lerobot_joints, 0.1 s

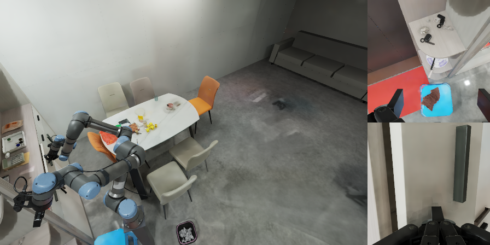R joints -101 -145 -90 3 110 65, 783 -496 -55, 63 23 -75, -70 -26 -67, 0. L joints -46 -56 -94 -97 71 40, 362 343 521, 50 1 -87, -2 -100 -2, 88. Camera -242 836 1470, -21 -68 -70, -96 29 0
{"right_j1.pos": -100.8, "right_j2.pos": -145.4, "right_j3.pos": -89.5, "right_j4.pos": 2.7, "right_j5.pos": 109.9, "right_j6.pos": 65.1, "right_grip.pos": 0, "left_j1.pos": -46.4, "left_j2.pos": -56.1, "left_j3.pos": -93.5, "left_j4.pos": -97.3, "left_j5.pos": 70.6, "left_j6.pos": 39.8, "left_grip.pos": 100}

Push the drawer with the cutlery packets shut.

{"right_j1.pos": -99.8, "right_j2.pos": -147.1, "right_j3.pos": -86.1, "right_j4.pos": 1.0, "right_j5.pos": 109.3, "right_j6.pos": 66.0, "right_grip.pos": 0, "left_j1.pos": -46.4, "left_j2.pos": -56.1, "left_j3.pos": -93.5, "left_j4.pos": -97.3, "left_j5.pos": 70.6, "left_j6.pos": 39.8, "left_grip.pos": 100}
